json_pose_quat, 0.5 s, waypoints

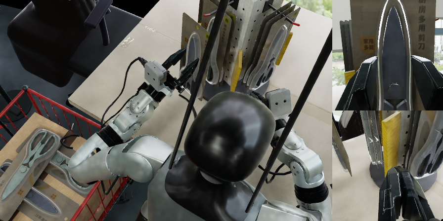R 295 21 175, 63 76 -18, 77 -64 -2, 0. L 268 191 246, 85 -29 44, -32 -95 -1, 37. Camera -213 -34 870, 44 27 -86, 52 -86 0
{"right": {"position": [0.295, 0.021, 0.175], "rotation": [0.279, -0.697, -0.320, -0.577], "gripper": 0.000}, "left": {"position": [0.268, 0.191, 0.246], "rotation": [0.136, 0.521, -0.092, 0.837], "gripper": 0.037}}

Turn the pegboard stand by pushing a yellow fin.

{"right": {"position": [0.295, 0.021, 0.174]}, "left": {"position": [0.276, 0.192, 0.251], "rotation": [0.135, 0.522, -0.091, 0.837], "gripper": 0.000}}
